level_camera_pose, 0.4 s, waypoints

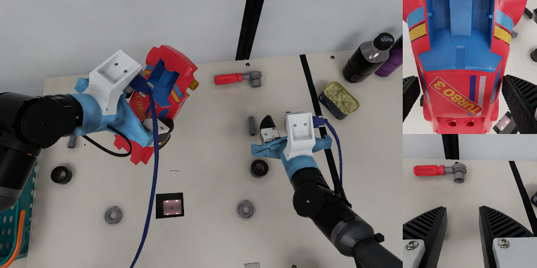R 179 618 253, -6 53 85, 99 -4 10, 36. L -112 495 230, 39 81 44, 76 -2 -65, 93. Camera 723, -1 94 33, 100 1 0
R545655313494553585599496510036 L472624307539581544576498435093

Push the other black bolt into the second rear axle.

R559666316507564576600499492039 L472624307539581544576498435054
